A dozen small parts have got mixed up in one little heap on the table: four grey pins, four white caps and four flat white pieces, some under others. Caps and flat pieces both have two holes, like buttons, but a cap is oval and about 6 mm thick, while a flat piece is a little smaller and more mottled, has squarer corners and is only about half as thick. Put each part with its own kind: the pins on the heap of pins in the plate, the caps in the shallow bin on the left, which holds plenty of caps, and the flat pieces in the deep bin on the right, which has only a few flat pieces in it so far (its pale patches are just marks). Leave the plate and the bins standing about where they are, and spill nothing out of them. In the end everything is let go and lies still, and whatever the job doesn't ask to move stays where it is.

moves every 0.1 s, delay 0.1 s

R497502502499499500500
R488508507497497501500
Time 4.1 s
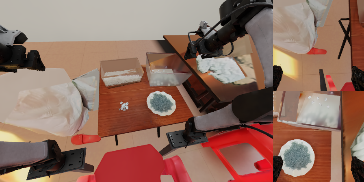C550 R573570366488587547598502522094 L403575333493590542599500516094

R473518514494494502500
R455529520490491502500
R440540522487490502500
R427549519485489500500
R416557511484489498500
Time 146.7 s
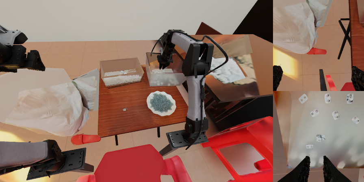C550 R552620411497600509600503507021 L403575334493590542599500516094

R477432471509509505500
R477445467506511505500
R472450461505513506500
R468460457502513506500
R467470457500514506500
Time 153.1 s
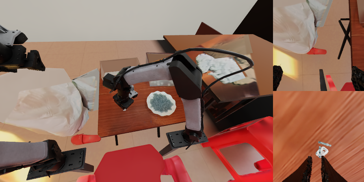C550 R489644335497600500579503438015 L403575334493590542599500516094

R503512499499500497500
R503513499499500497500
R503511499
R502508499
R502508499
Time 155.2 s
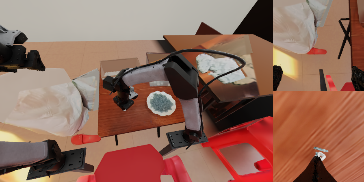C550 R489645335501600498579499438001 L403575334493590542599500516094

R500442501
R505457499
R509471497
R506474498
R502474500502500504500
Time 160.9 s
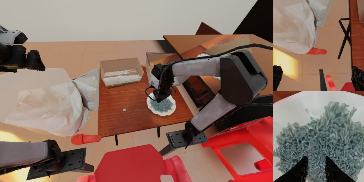C550 R544639348501600497581501559026 L403575334493590542599500516094

R498499501
R498499501
R499498500
hold
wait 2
R488480497
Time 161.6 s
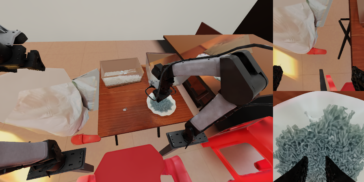C550 R544639348500600498581501559026 L403575334493590542599500516094

R477461495
R469459493500493500500
R466465491499488500500
R473482485497484498500
R475491484495481496500
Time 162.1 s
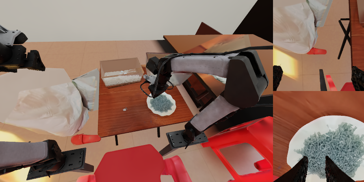C550 R533628348497600502573501568026 L403575334493590542599500516094

R473496487496477496500
R472498489496475496500
R472499489497474497500
R471498490497474497500
R470498490497473497500
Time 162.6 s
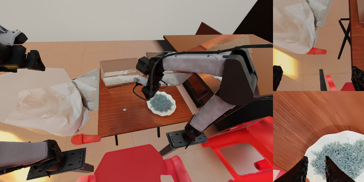C550 R524626344498600500553501585026 L403575334493590542599500516094

R469499490497473497500
R470501490498473497500
R471503489498473497500
R471504489498473497500
R470505490498473497500
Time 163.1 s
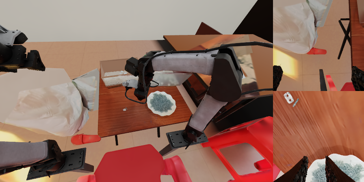C550 R512626341498600500522500597026 L403575334493590542599500516094

R470506490499473498500
R470507490499473498500
R470509490499472498500
R468510491500472499500
R469514491500472499500
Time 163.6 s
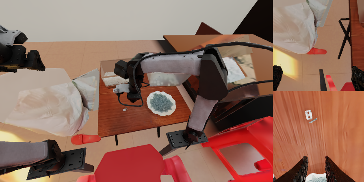C550 R501627338499600500490499599026 L403575334493590542599500516094

R469517492501472500500
R472522495501479501500
R477524497501487501500
R481523499501492502500
R485523498501495501500
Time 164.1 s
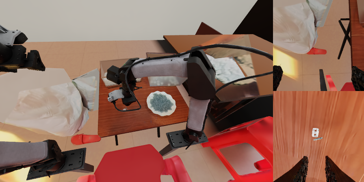C550 R493633335498600501465498594026 L403575334493590542599500516094

R489521497500496500500
R492522495499497499500
R493521494499498498500
R493521494498498498500
R493522493498498497500
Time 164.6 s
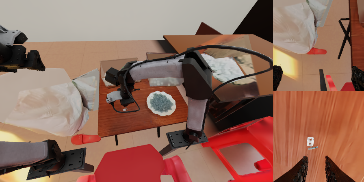C550 R491636336495600502463496593026 L403575334493590542599500516094

R495521493498499497500
R495520493498499498500
R496516494
R497515494
R498514493498499497500
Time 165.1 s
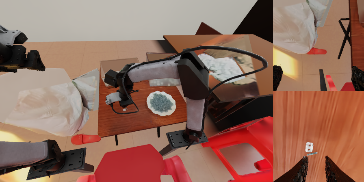C550 R490639336495600503462496593026 L403575334493590542599500516094

R499514493498499497500
R499514493498499497500
R499512494498500497500
R500507496
R500502498
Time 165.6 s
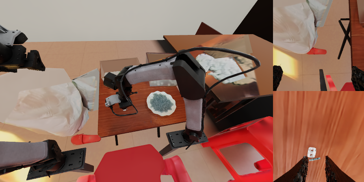C550 R489642334498600501461498592026 L403575334493590542599500516094

hold
hold
hold
hold
hold
R499499499
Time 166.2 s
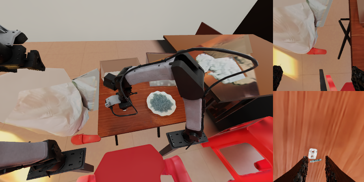C550 R489642334498600501462498592026 L403575334493590542599500516094

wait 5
R501503500
R502507499499500498500
R503511499499500497500
R504514498498500496500
R504515498498500496500
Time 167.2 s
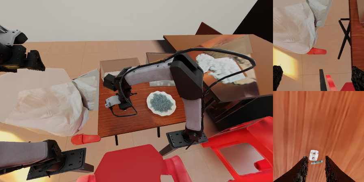C550 R490645334500600500462500592026 L403575334493590542599500516094

R504514498498500496500
R503511498499500497500
R503509499499499498500
R503508499
R503509499
R503509499
R503509499
R503509499
R503509499
R503508499499499498495
R503508499499500498495
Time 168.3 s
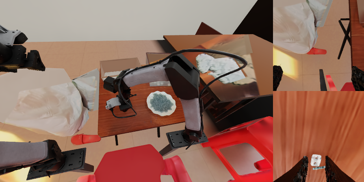C550 R491647333503600498462503592024 L403575334493590542599500516094

R502508499499500498494
R502508500500500498494
R503508500500500498494
R503508500500500498494
R503508500500500498494
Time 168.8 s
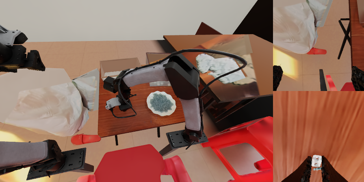C550 R490647333502600498462503592014 L403575334493590542599500516094

R503508500500499498495
R503508500500499497495
R504508500500500497495
R504508500500500497495
R502492501501500499507
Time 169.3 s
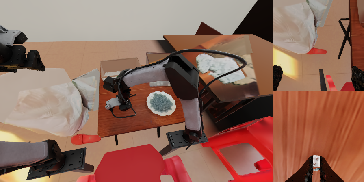C550 R490647333502600498462503592011 L403575334493590542599500516094

R501475502501500500500
R501454502
R500432502
R501439502
R506454500
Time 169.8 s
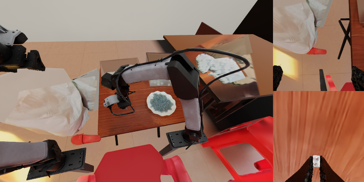C550 R488640334502600497462503592011 L403575334493590542599500516094

R511469497
R509473498
R505473500503500502500
R504473501503500503500
R502475502503500503500
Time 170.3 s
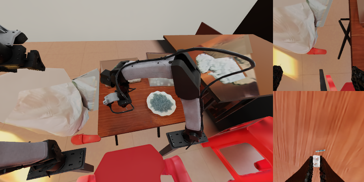C550 R490635333505600496462505592011 L403575334493590542599500516094

R500481503503500503500
R499490503
R500498502
R500501502
R500501502
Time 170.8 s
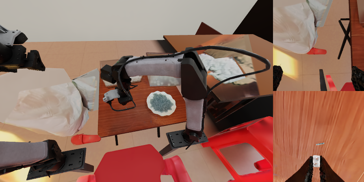C550 R490630333502600498462503592011 L403575334493590542599500516094

R499501502
R499501501
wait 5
R511489516500508500500
R523477532500516500500
R534466545500522500500
R541458549500526500500
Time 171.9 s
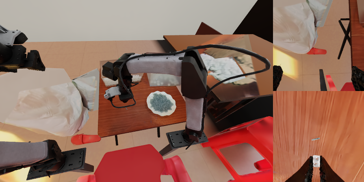C550 R492627339502600498469502595011 L403575334493590542599500516094

R543456545500526500500
R543458539499526500500
R540464534500526500500
R538469529500526501500
R533476525501526502500
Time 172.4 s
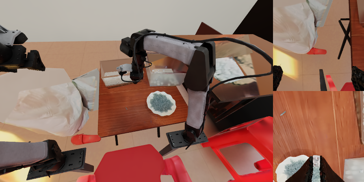C550 R507610362497600502506498600011 L403575334493590542599500516094

R530480524501526503500
R529485526502527503500
R528488528502527503500
R528492530501528503500
R527495531501528503500
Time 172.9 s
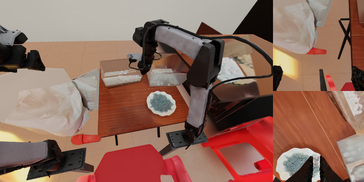C550 R517605373495600505534497594011 L403575334493590542599500516094

R526500532500528503500
R526507532499528502500
R525512533498528502500
R525514534498528502500
R525513535498528503500
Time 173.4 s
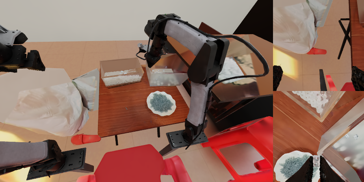C550 R528602387492599512566496575011 L403575334493590542599500516094

R525513536499528503500
R525518535498528503500
R524524533496529503500
R521533529494529502500
R519539526493529502500
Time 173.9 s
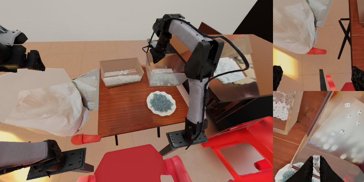C550 R537605402493599515588499548011 L403575334493590542599500516094

R517543523492529502500
R517543524493529502500
R516544525497527502500
R516544525499525503500
R514547524501517502500
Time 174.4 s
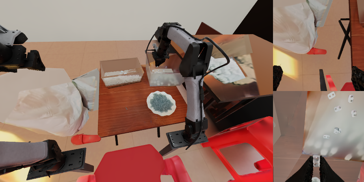C550 R544617409496599509598503518011 L403575334493590542599500516094

R513554524502511502500
R510559519501506501500
R506557516501504501500
R503548514502503501500
R501542512502502501500
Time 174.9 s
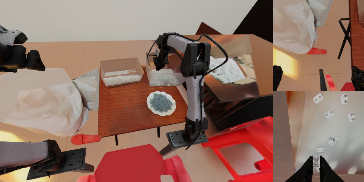C550 R547630413496599511599503511011 L403575334493590542599500516094

R502538510
R502536508
R502535505
R503534503
R503532502
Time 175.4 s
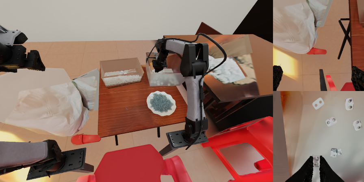C550 R547636415495599514599503511011 L403575334493590542599500516094

R503532502
R503529501
R503529500498502501500
R503529499498502501500
R503527499498502500514
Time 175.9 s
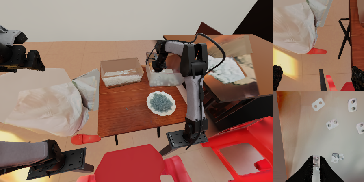C550 R547640415495599514599503511011 L403575334493590542599500516094

R503523500498502501509
R503521501
R503521500498502501500
R503521499497502500500
R503521499497502500500
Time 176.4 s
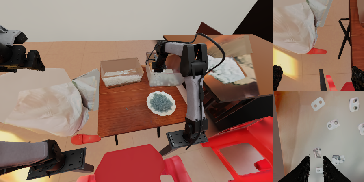C550 R547641416495599515599503511020 L403575334493590542599500516094

R503519498497502500500
R502513498
R501505500
R499500502
R499499501
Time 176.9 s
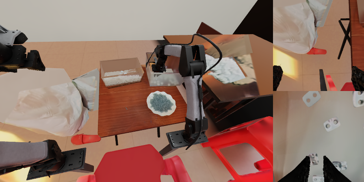C550 R548646415496599512600503509020 L403575334493590542599500516094

hold
R497476497
R496452495498500500500
R494429494
R492415491501499501500
R493417481502498501500
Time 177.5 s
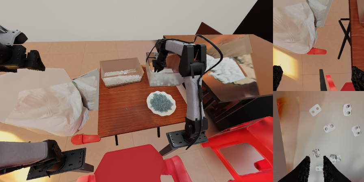C550 R547631419495598517600504508020 L403575334493590542599500516094

R494418474503496501500
R494432478504496501500
R489424479508494501500
R486420476510493501500
R479430467508491501500
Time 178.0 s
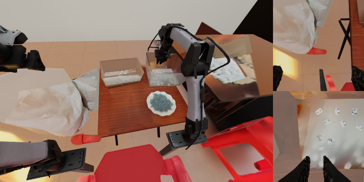C550 R546612414493598520599505510020 L403575334493590542599500516094

R474440460506490501500
R480457465504492501500
R480475463500493500500
R479487461497493499500
R476489457497492499500
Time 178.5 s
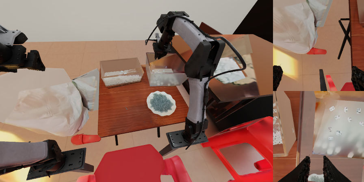C550 R538601404491597522598505518020 L403575334493590542599500516094

R471483454498492500500
R472478454500492501500
R473477456500493501500
R475480456500493501500
R475483456499493501500
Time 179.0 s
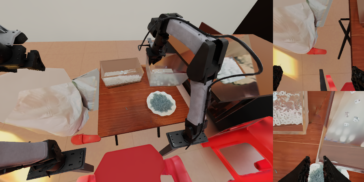C550 R527600391490598517596505528020 L403575334493590542599500516094

R476485454498493501500
R476484455499494501500
R477484454499494501493
R477485454499494500493
R479490455497494499500
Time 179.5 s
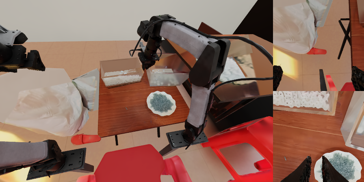C550 R515600375489599512593506537014 L403575334493590542599500516094

R480495456496494498500
R484505458494494496500
R487512460494494495500
R489518464493494494500
R489523468493494493500
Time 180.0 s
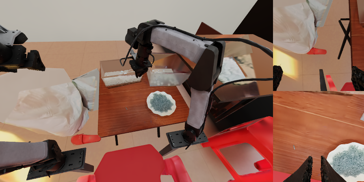C550 R507606361493600504589504545014 L403575334493590542599500516094

R487526471494494495500
R486532473495493495500
R484534474497493497500
R482533476499493499500
R480532477501493502500
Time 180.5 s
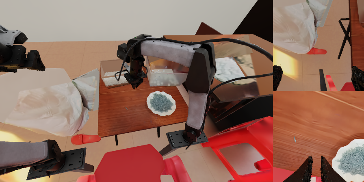C550 R502619351500600498585501552014 L403575334493590542599500516094

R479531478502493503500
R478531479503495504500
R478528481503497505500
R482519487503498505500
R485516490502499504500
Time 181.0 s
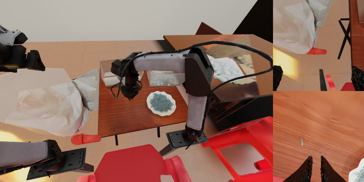C550 R497632342499600499582501557014 L403575334493590542599500516094

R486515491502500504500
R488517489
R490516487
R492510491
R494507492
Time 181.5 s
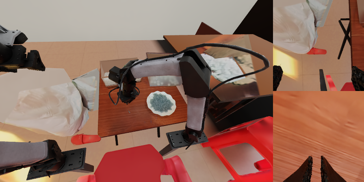C550 R494638340496600501582503557014 L403575334493590542599500516094

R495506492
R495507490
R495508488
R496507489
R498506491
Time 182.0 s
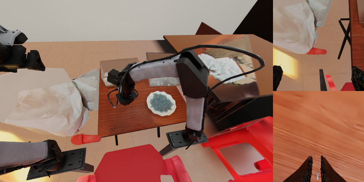C550 R492641338495600501583503556014 L403575334493590542599500516094

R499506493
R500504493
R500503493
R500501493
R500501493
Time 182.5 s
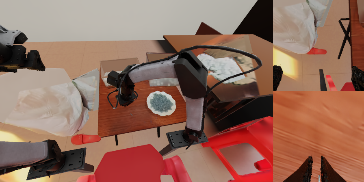C550 R491642338495600501583503556014 L403575334493590542599500516094

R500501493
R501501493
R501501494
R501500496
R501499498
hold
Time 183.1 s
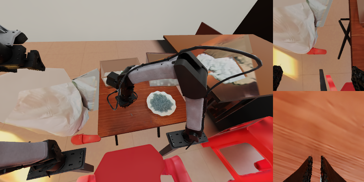C550 R491642337495600501582503557014 L403575334493590542599500516094

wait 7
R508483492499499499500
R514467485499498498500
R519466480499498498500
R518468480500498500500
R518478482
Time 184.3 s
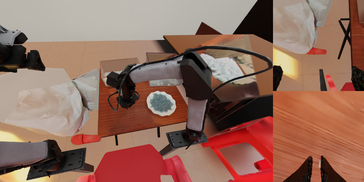C550 R495636332498600499580502559014 L403575334493590542599500516094

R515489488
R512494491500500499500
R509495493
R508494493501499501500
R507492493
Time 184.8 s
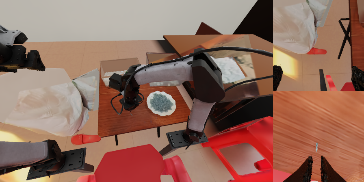C550 R500636327502600497580500560014 L403575334493590542599500516094

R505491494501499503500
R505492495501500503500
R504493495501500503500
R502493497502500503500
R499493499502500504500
